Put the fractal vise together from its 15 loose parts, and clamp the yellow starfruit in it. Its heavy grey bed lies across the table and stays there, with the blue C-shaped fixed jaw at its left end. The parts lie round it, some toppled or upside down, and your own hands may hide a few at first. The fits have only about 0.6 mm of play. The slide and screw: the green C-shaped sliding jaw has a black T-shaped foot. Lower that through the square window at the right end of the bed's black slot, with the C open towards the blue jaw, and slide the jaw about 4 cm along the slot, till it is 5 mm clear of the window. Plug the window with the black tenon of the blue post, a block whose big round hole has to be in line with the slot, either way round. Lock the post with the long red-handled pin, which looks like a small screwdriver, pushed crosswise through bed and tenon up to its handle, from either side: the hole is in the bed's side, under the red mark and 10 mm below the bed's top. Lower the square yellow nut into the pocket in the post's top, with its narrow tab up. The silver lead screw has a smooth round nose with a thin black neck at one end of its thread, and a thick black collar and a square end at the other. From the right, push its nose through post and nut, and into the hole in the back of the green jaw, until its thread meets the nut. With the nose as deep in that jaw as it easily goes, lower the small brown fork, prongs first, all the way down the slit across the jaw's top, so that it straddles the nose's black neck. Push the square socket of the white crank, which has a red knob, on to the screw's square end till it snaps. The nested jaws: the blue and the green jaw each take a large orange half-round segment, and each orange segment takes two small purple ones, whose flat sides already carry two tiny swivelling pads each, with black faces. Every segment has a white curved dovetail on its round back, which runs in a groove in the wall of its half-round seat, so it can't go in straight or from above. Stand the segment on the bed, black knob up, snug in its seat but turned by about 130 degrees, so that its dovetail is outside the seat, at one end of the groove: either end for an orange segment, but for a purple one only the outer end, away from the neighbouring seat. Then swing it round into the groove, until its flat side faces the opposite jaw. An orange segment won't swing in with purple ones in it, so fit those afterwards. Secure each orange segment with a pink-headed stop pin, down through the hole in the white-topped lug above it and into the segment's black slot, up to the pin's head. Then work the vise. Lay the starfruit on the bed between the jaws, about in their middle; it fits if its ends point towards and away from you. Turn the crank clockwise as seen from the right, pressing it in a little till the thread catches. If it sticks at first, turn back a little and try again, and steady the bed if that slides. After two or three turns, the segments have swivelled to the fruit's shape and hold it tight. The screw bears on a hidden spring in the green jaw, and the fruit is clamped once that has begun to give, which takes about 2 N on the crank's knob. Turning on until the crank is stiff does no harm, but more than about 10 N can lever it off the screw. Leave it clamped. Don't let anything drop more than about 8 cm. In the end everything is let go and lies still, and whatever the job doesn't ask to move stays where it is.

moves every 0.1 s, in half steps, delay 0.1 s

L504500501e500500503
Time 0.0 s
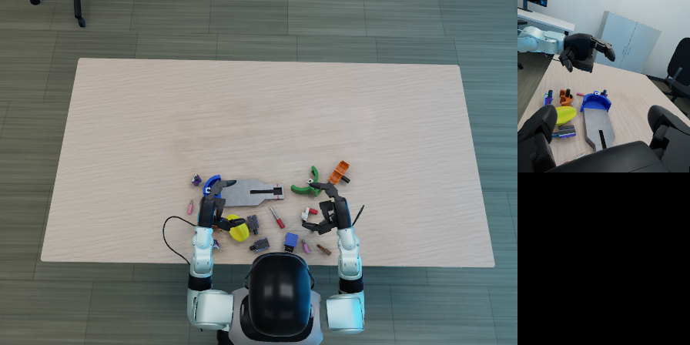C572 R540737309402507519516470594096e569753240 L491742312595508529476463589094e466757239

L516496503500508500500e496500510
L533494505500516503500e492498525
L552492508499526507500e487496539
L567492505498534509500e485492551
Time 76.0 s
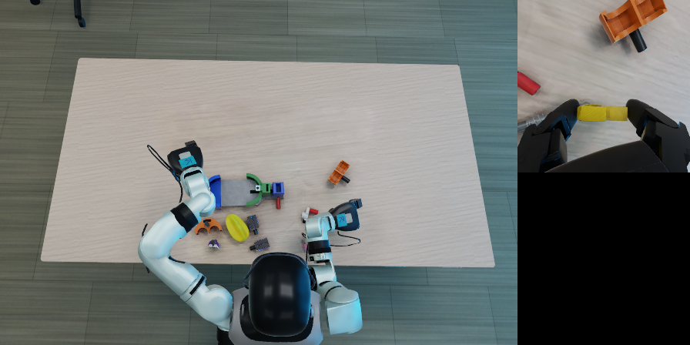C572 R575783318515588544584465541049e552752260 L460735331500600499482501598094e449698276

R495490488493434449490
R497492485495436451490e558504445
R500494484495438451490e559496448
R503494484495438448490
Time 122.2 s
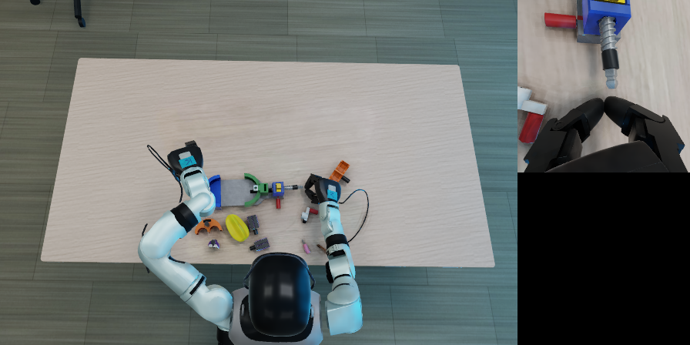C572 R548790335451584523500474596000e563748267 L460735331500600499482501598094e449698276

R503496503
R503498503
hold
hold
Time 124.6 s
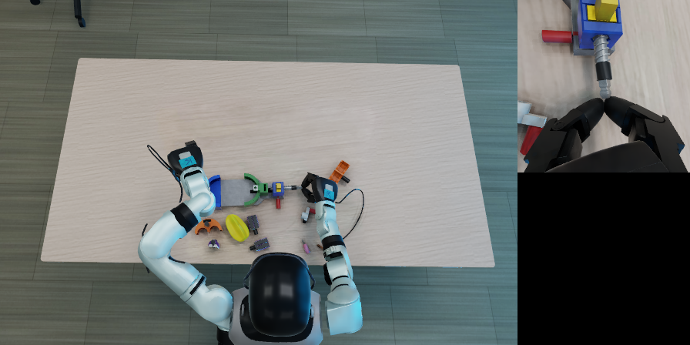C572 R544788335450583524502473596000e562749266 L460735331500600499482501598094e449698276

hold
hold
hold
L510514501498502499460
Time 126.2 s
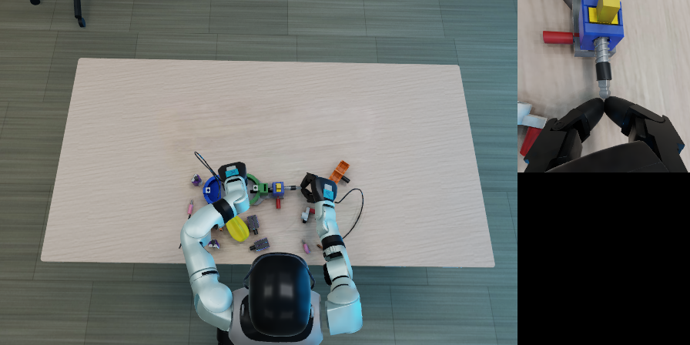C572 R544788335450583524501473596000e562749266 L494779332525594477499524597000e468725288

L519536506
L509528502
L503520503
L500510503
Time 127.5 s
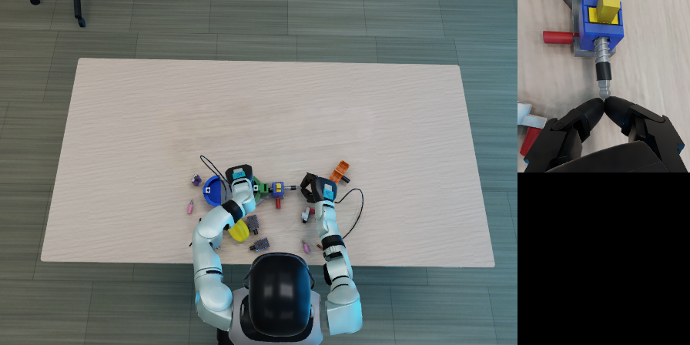C572 R544788335450583524501473596000e562749266 L498785332525594476499525597000e474730288

L519496503
L520494504
L519494503
L517494504
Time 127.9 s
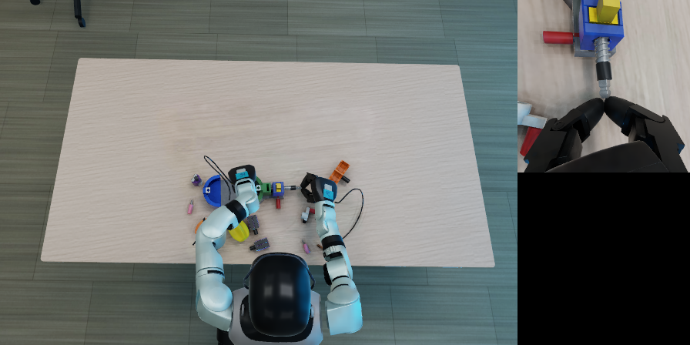C572 R544788335450583524501473596000e562749266 L500785332525594476498525597000e477730288

L521494503
L523494504
L524494502
L517494502501506496500
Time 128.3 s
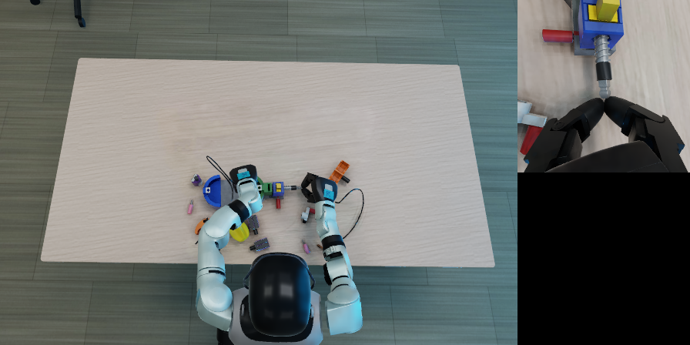C572 R544788335451584524501473596000e562749266 L501785332524594477496525597000e478730288

R496500499 L500500500500500500500
R496500499 L500500500
R496500499
hold
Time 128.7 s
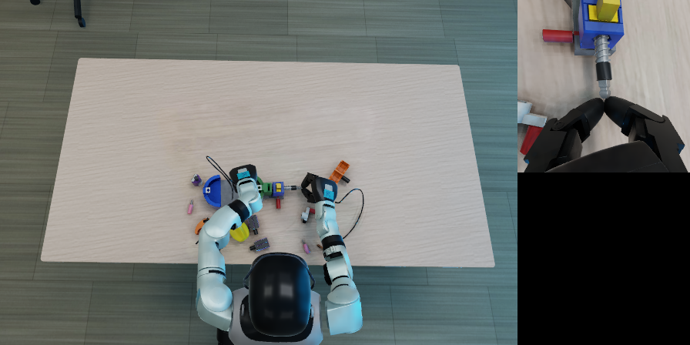C572 R544788335450584524501473596000e562749266 L501785332524594477496525597000e478730288

hold
L504500498
L504500498
R503492500500500500534 L498494499500500500500
R507486501501500498534 L493490499
R516468490498504499529 L476470498503498503500
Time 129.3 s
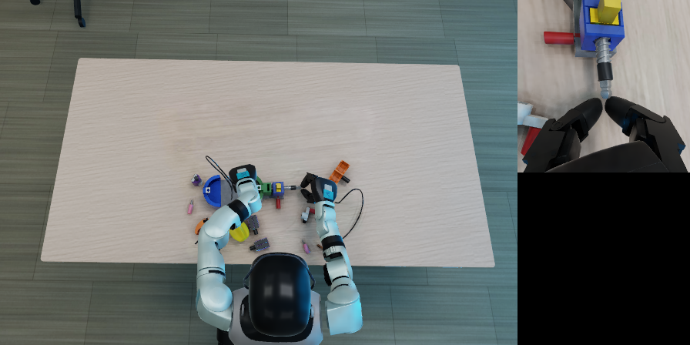C572 R543787335449583523500473596014e562750264 L500785332524594477497525597000e476729288

R530458481496510499519 L462452499505496507500
R544458449486520501513 L446424498509494511500
R551464425480528504509 L440406496511494512500
R561480399476534506507 L424390493512492513500
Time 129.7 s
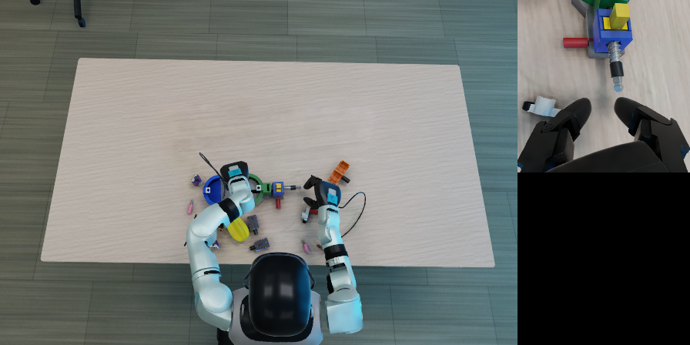C572 R548783325449584519508482598026e565752254 L489773333518597483492518598000e467722288

R567488389474538506506 L421384490514494515500
R569496380472540505506 L417382489513494516500
R571498379472540505505 L415382488513494516500
R569502380472540505505 L417388489513494516500
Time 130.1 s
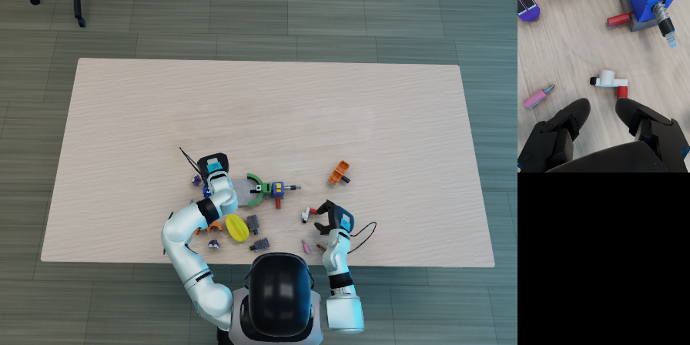C572 R556783306448584515526499596027e567753238 L476754333510599493487509599000e457710285

R567506383472538505505 L414392492514492517500
R553518405476530503505 L437420496511496515500
R540528423482524503505 L454448498506496511500
R521530455487516502505 L476478498502498507500
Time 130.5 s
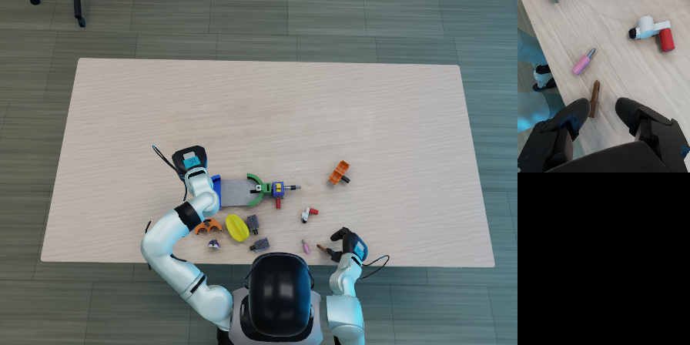C572 R565785287448585512544515589028e567750223 L463736332501600501483500599000e450698278

R515526473493510499505 L489488501
R512520486494506498505 L496494502
R512514486494504498505 L496492505
R512510486494504498505 L496492505
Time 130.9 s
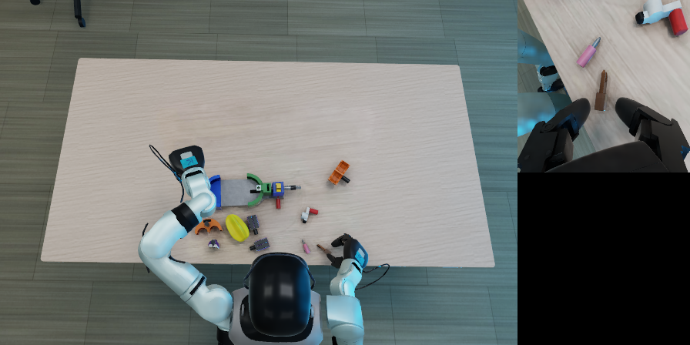C572 R566788284447584512547517586028e565749221 L461735331499600500484500599000e449697276

R510508488496504499505 L496492505
R510508488496504499505 L497492503
R512508486494504498505 L497494503
R509506489496502499505 L499496502
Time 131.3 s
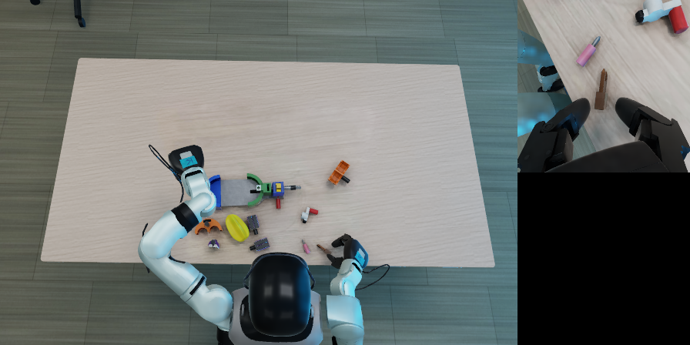C572 R566788283447584512548518586028e565749221 L461734331499600501483499599000e449697276

R507504492497502497505
R504502495498502499505
R501500498500500500505
R500500500500500500505
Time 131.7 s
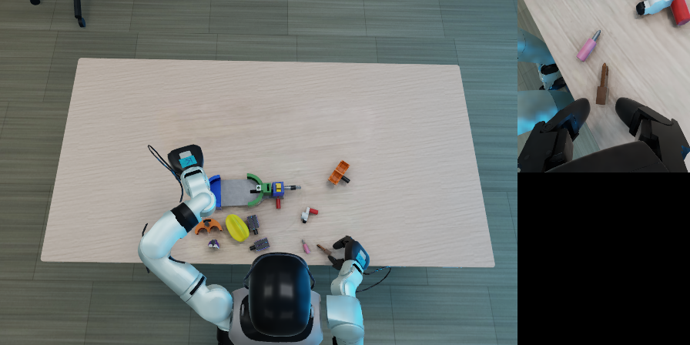C572 R567789282448585511549519585028e566749220 L460733332499600501483498599000e449697276

R500500500500500500505
Re529492504
Re556482509
R494500500e573474516
R489502498
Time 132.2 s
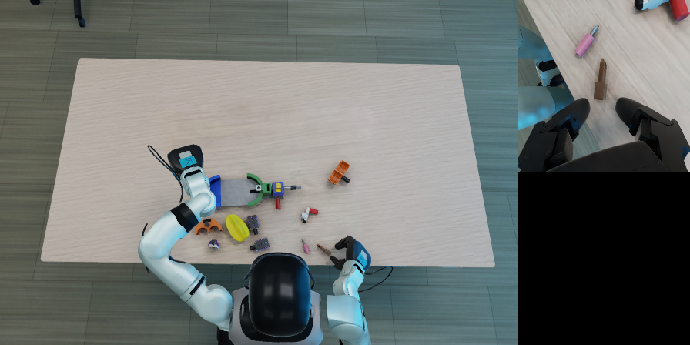C572 R568789282449586511549517585028e571747221 L460733332499600501483498599000e449697276

R494502498
hold
R510500498
R506500500
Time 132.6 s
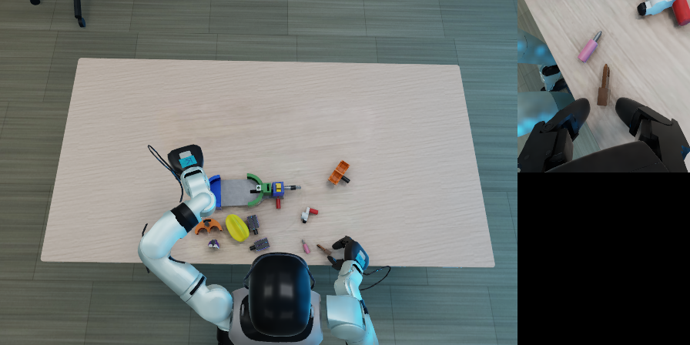C572 R567789282447584511549519585028e575746222 L460733332499600502483498599000e449697276

hold
hold
hold
hold
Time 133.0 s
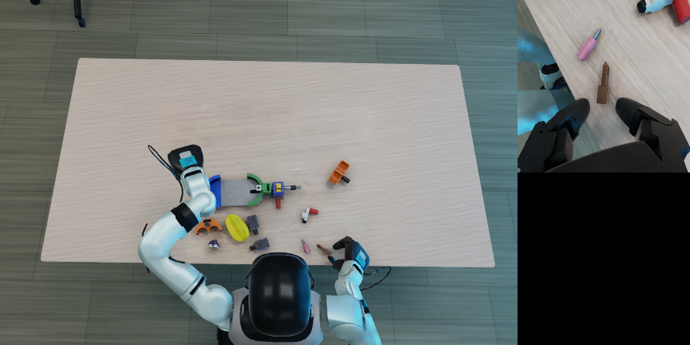C572 R567789282448585511549519585028e576745222 L460733332499600501483498599000e449697276

hold
R500504500
R498508499
R498514499
R497518497497498500500
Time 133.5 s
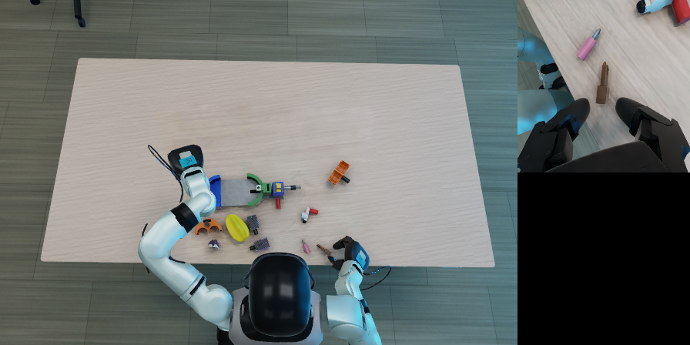C572 R567790282448585511549518585028e576745222 L460734332499600501483498599000e449697276

R497514497
R495514496
R495516496
R497514497
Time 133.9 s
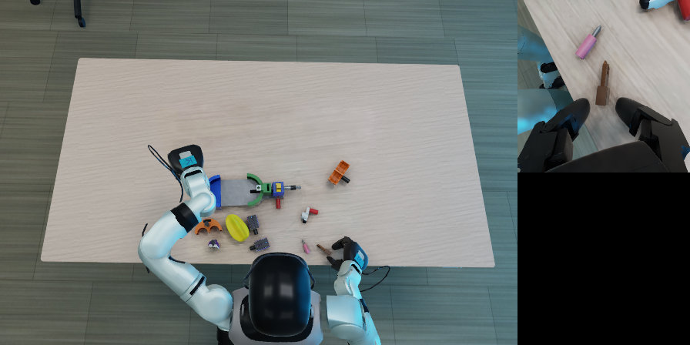C572 R566792282448585510548519586028e575746223 L460734332499600501483498599000e449697276

R497514497
R496514499
R496512499
R498510499
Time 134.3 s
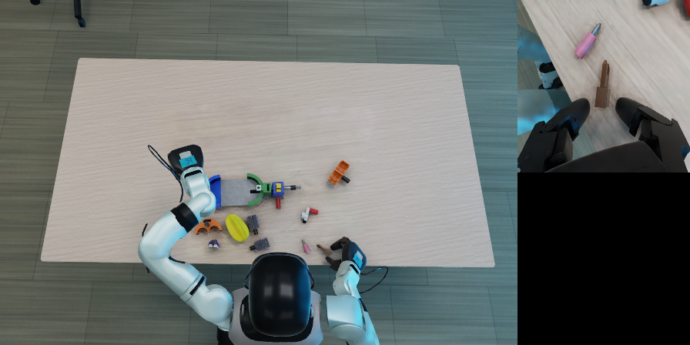C572 R566794282448585510548519586028e575746223 L460734332499600501483498599000e449697276

R500506497
R498504499
R498502499500500500470
R498502499500500500470
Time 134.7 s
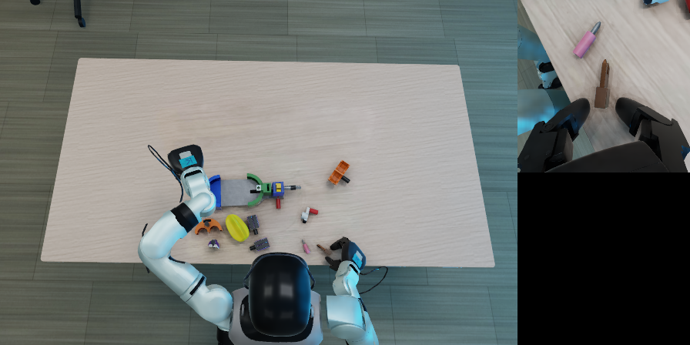C572 R566794282448585510548519586025e575746223 L460734332499600501483498599000e449697276

R500502497500500500480
R500502497500500500491
R500502497500500500491
R501502498500500500491
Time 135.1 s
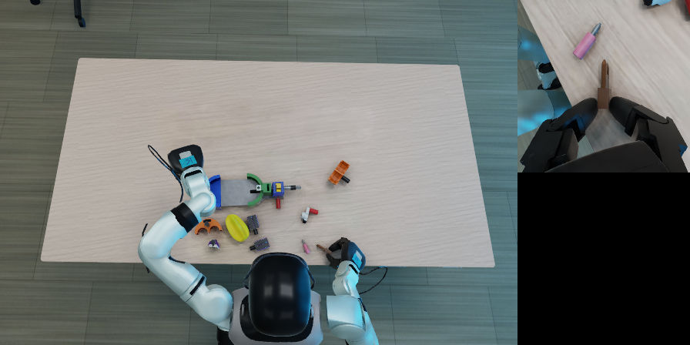C572 R565795282448585511548518586012e574747223 L460734332499600501483498599000e449697276

hold
hold
hold
hold
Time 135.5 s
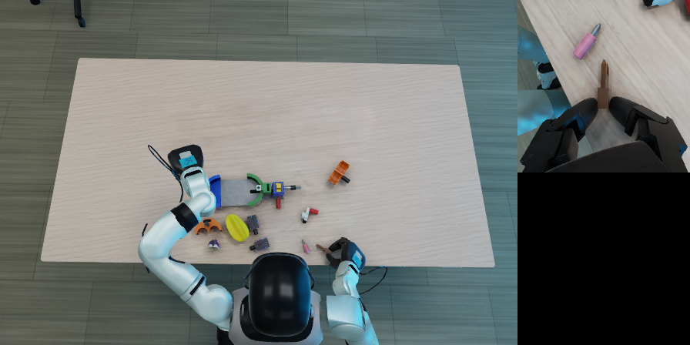C572 R565795282448585511548518586012e574746223 L460734332499600501483498599000e449697276

R501496498
R501490498
R499478502501498496491
R495468509505494494491
R482454524513480482491
R471448533518472473491
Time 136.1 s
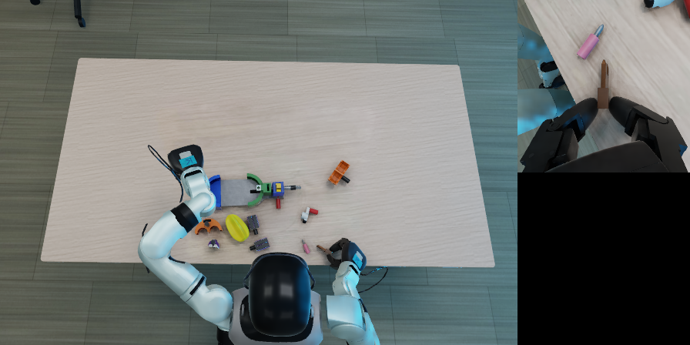C572 R565792282450586510547518586012e575746223 L460734332499600501483498599000e449697276

R454442547526458461491
R446444554529452454491
R439448558532446448491
R437454554531444445491
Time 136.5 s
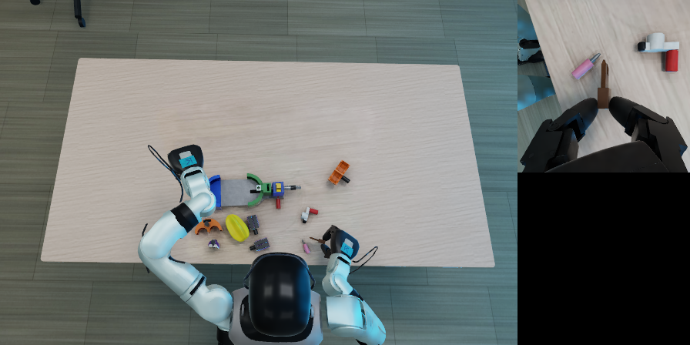C572 R558783291468594512525496597012e579747233 L460734332499600501483498599000e449697276

R437458551533444444491
R438462550533446444491
R440462551533446444491
R443462551534444442491e485488572
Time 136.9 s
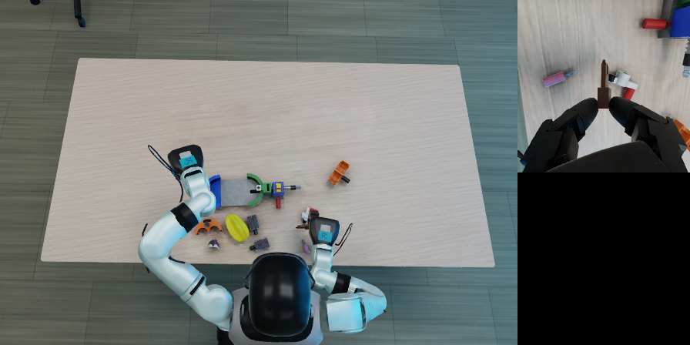C572 R546775301493597524487475596012e580746250 L460734332499600501483498599000e449697276

R443462551533444441491e484486558
R440458557535442441491
R438452563538442443491
R438456560536442444491
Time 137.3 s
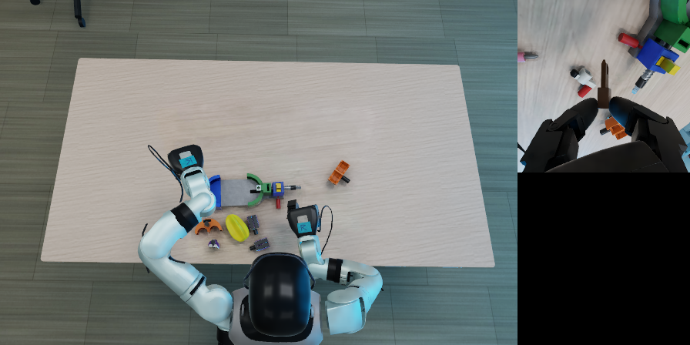C572 R534768312515588546442470576012e577743264 L460734332499600501483498599000e449697276

R439458558536444444491
R438458560536444444491
R438460560536442444491
R438464560534442445491
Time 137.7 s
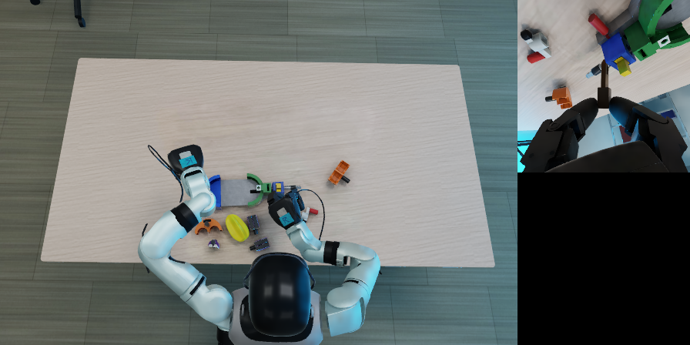C572 R525763320522572566415480549012e574737274 L460734332499600501483498599000e449697276

R443488557530448450491
R450510552526454454491
R465526541520468467491
R481528534517480480491
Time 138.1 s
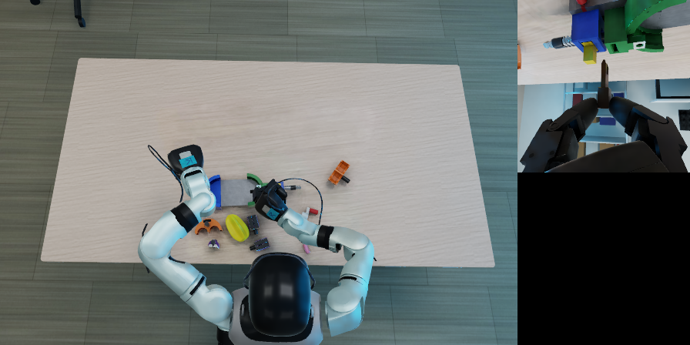C572 R515763328516555582402502518012e569732280 L460734332499600501483498599000e449697276

R492516525512492492491
R497504519510496495491
R500490516508500499491
R500488513
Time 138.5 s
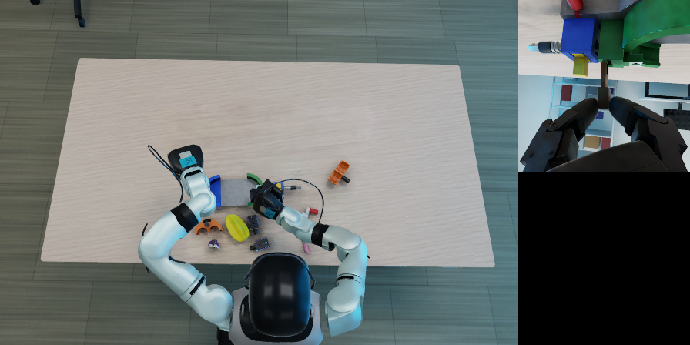C572 R513769330514550585401507511012e565734281 L460734332499600501483498599000e449697276

R501488511
R499488510
R499488510
R499488510
R499488510
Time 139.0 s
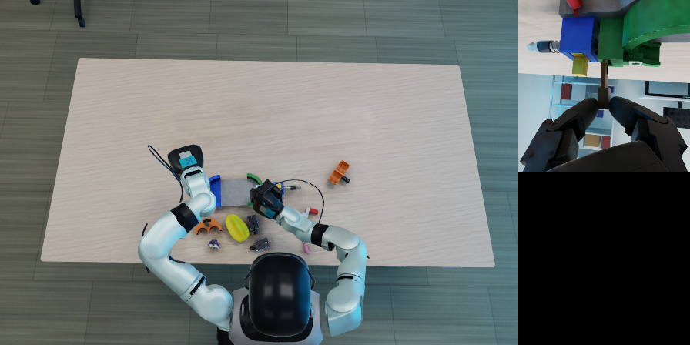C572 R513769330514550586401508512011e564734281 L460734332499600501483498599000e449697276

R501490508
R499490507
R497492503
R497494503
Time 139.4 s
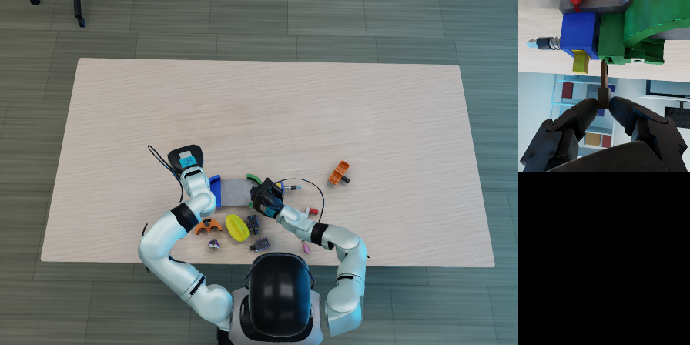C572 R514768331515549586401508512011e564734281 L460734332499600501483498599000e449697276

hold
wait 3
R501502498503496503491
R501504498506494505491
R503508497506496505491
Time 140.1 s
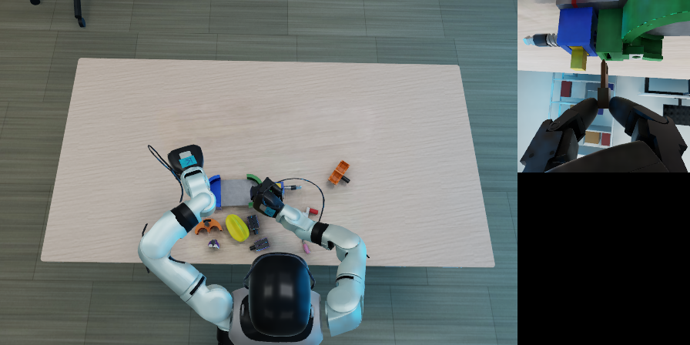C572 R513767332513548587401506511011e564734281 L460734332499600501483498599000e449697276

R504510498
R501508498
R501508498
R501510498
